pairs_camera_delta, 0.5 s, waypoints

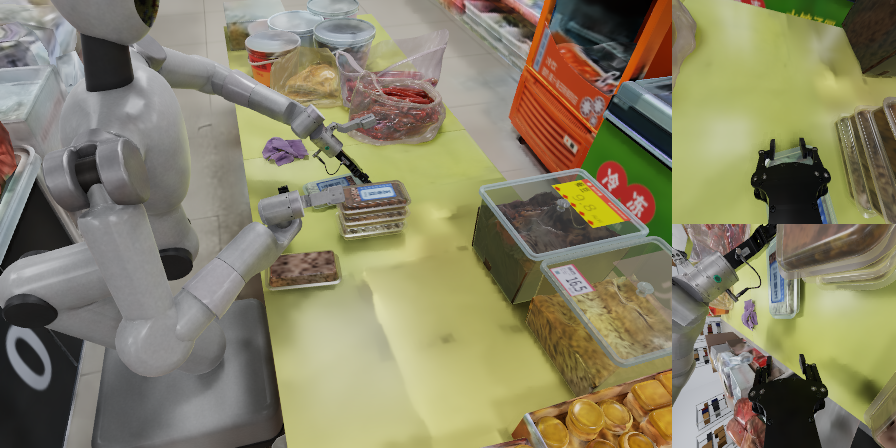R -125 -56 1192, -4 -10 99, 25 96 10, 50. L 91 -137 1368, 67 57 48, 19 49 -85, 45. Camera 887, 0 -72 -70

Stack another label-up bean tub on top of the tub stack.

R: rotation rx=+0.0 ry=-0.1 rz=+0.1 grip=-1 | L: position x=-70 y=+21 z=-22 rotation rx=-0.3 ry=-0.1 rz=+0.4 grip=-1
